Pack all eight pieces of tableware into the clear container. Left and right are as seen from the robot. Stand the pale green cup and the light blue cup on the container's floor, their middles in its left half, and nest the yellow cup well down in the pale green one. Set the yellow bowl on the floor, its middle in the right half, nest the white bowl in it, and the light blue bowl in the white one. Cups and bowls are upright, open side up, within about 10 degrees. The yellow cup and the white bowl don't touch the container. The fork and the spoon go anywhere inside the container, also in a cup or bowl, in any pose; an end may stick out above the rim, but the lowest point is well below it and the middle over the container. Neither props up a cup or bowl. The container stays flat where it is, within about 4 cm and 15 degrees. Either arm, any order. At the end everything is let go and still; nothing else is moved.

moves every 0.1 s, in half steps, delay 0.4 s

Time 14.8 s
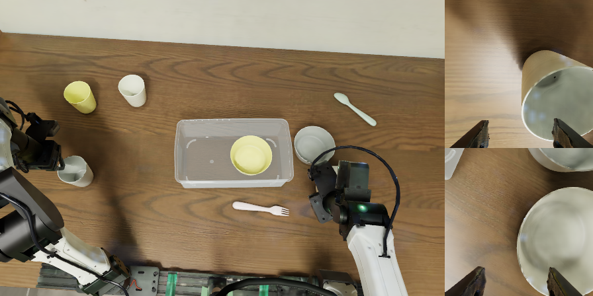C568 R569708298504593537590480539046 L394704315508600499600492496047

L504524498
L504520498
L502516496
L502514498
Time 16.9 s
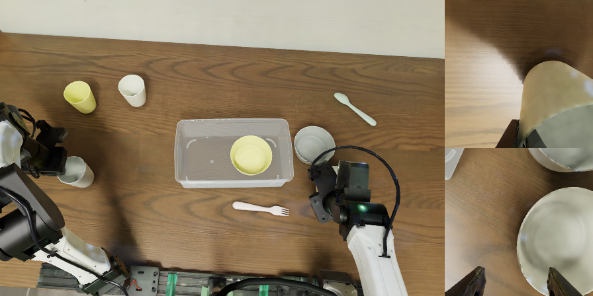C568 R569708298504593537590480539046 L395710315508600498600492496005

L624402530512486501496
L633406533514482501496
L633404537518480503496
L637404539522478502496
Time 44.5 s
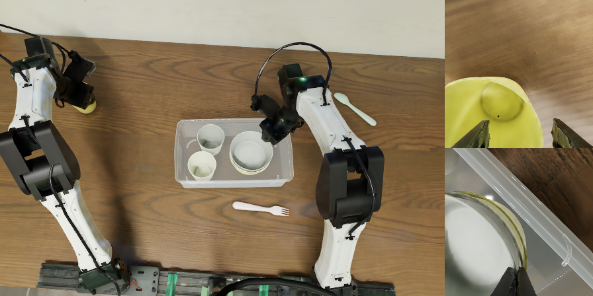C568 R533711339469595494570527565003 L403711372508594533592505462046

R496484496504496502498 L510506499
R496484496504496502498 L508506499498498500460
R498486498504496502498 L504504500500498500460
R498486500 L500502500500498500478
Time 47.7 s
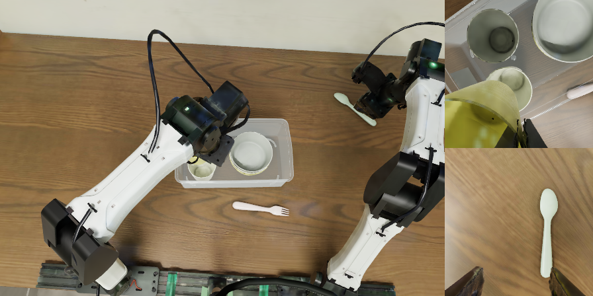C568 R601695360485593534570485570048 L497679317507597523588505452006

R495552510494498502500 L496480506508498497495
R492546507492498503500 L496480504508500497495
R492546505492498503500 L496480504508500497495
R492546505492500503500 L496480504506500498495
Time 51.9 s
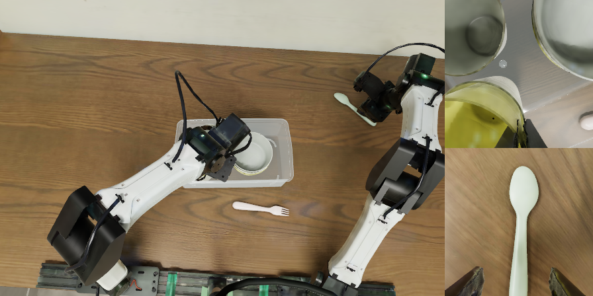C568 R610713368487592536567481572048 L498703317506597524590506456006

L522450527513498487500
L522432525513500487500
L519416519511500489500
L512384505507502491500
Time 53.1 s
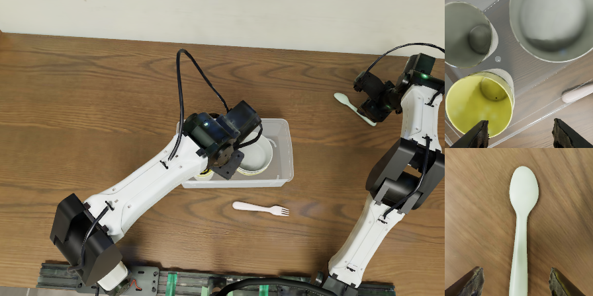C568 R610713368487592536567481572048 L503688313507597521581507441047

L595526427513610519500
L571560459513586515500
L553586488513564509500
L520582505509538509500
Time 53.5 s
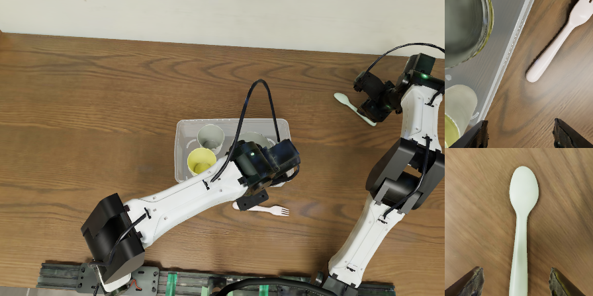C568 R610713368487592536567481572048 L517695297501599514536512408048

L496572506505522514500
L496536504505514508500
L500512502504510504500
L500500502504508502500
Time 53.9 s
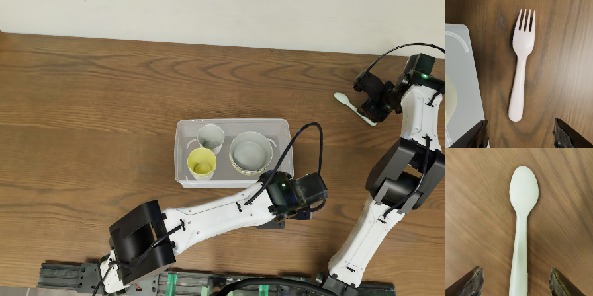C568 R610713368487592536567481572048 L530706290504598517496517402048

L500498502504506502500
L498498500504506502500
L498498500504504502500
L500496500504504502500
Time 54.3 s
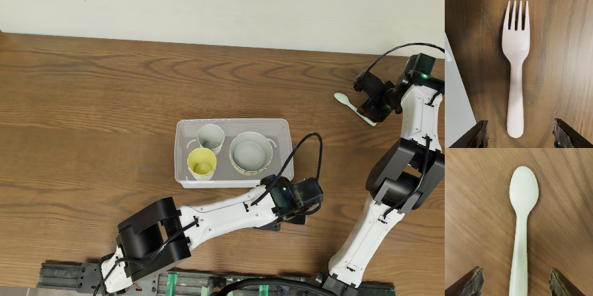C568 R610713368487592536567481572048 L530713290502599517490517402048

L502494500
L502494500
L502496500
L502496500
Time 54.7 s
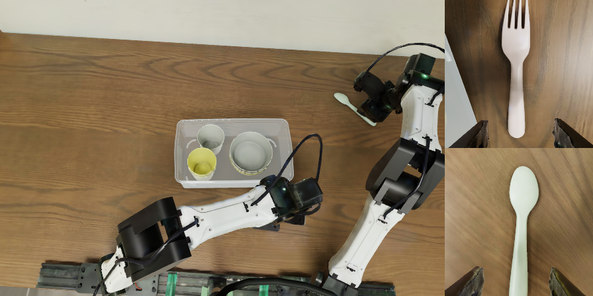C568 R610713368487592536567481572048 L529714290501598518488518402048

L502496500
L502514506
L501532512
L497556514500502502500
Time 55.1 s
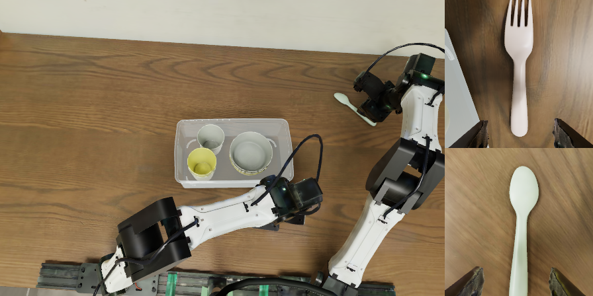C568 R610713368487592536567481572048 L529713291501598519488519403048

L491574513498504506500
L487572513497502508500
L485560513497500508500
L489542511
L491534509
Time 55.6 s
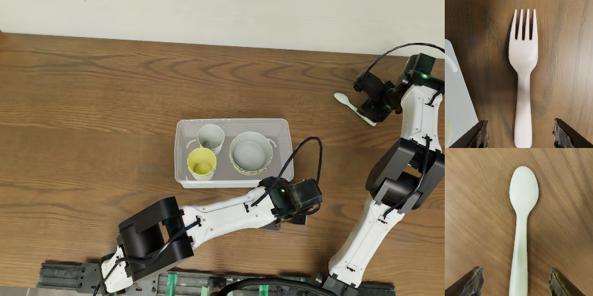C568 R610713368487592536567481572048 L531717292505598521487521403048

L488526507
L488522507
L488518505
L488518505
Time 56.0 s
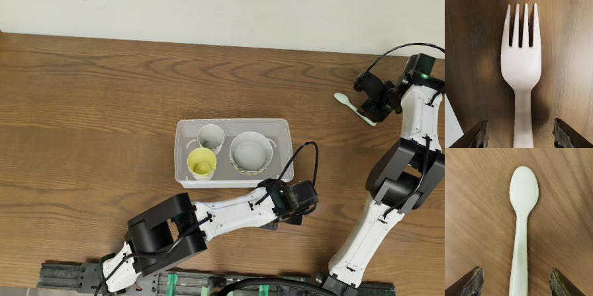C568 R610713368487592536567481572048 L531724293503598520485521403048

L488518505
L490518505
L492514505498498504460
L494508500498498502460
L496504500500500500475
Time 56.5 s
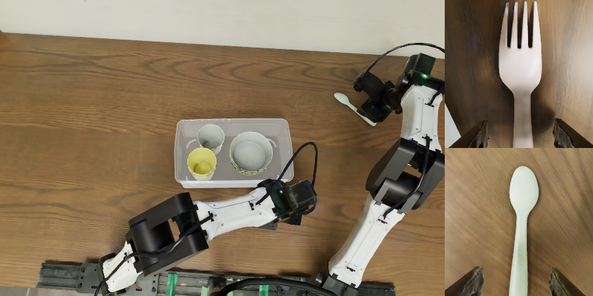C568 R610713368487592536567481572048 L531725293503598520485520403048

L498504500500500500487
L498502500500500500488
L498502500500500500488
L517450507503500490490
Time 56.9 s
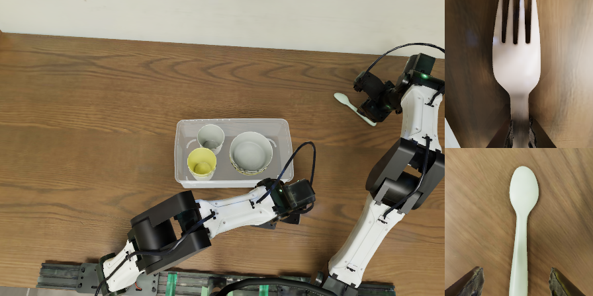C568 R610713368487592536567481572048 L530727294502598520485520403014

L535398516509500479490
L533350514509500479490
L531308512508500477490
L524300506507500481490
L510316503505500488490
L505342522501500486490
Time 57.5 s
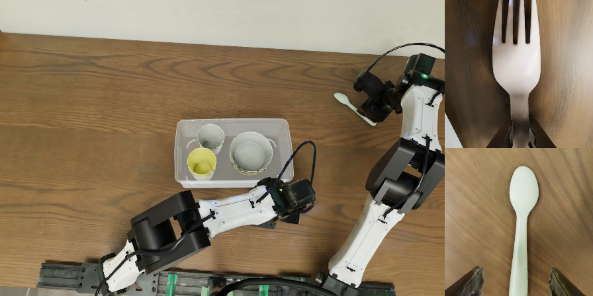C568 R610713368487592536567481572048 L529724294500598519485519403014

L503354544499500482490
L510368588498498464490
L518386615495500452490
L517430629492502446490
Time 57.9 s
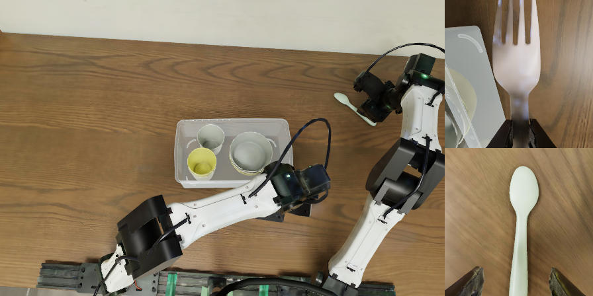C568 R610713368487592536567481572048 L530700295500598519486519403014

L523460635492506442490
L525518601491512453490
L527558568491514462490
L519570515489516479490
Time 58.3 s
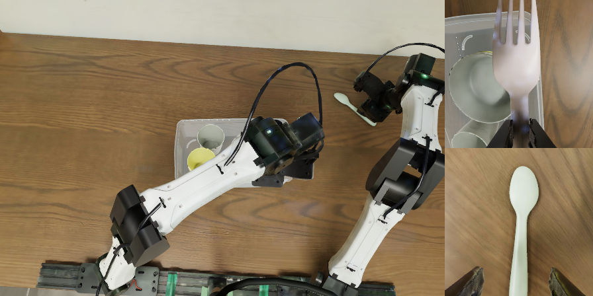C568 R610713368487592536567481572048 L529682312515597520495521402014

L515566485487514489490
L517530479491510493490
L513502483495508492490
L513486489497506492490
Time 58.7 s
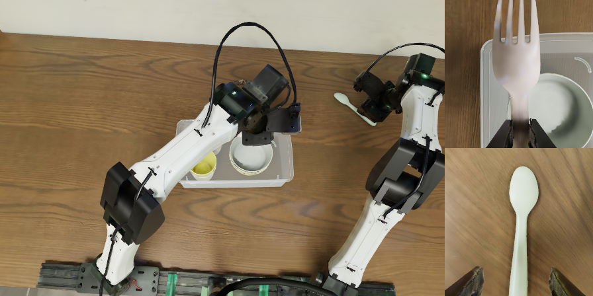C568 R610713368487592536567481572048 L530687334537590521502522402014

L513484489498504494490
L511482491498504494490
L511482491498504494490
L512482493500504494490
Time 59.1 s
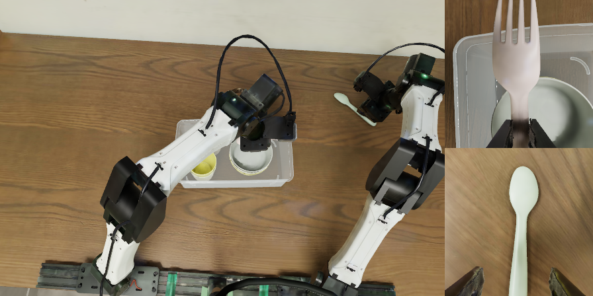C568 R610713368487592536567481572048 L530694333539591516499518402014

L510484495
L508484497
L506484500
L504486500
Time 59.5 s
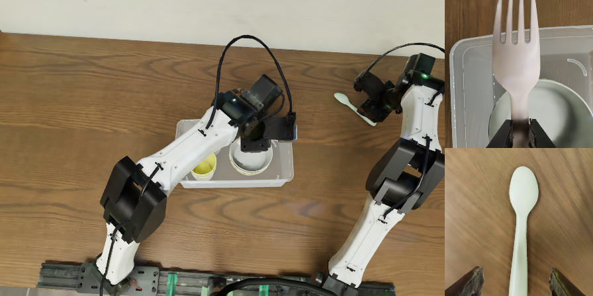C568 R610713368487592536567481572048 L531695332540590515498517401014

L502490500
L500492500
L500492500
L500494500
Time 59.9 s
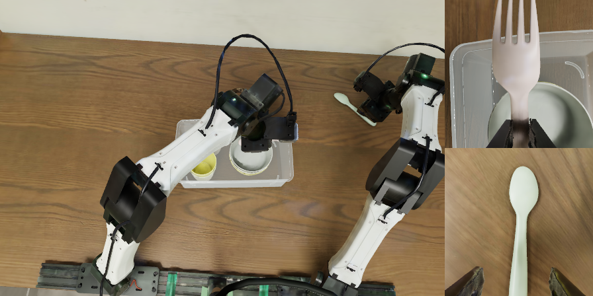C568 R610713368487592536567481572048 L531694332541590514498517401014

L500494500
L500494500
L500494500
L500494500
L498494500
L498494502
L498494500
L500494500
L500496500
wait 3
R501514508 L496516504499500490490
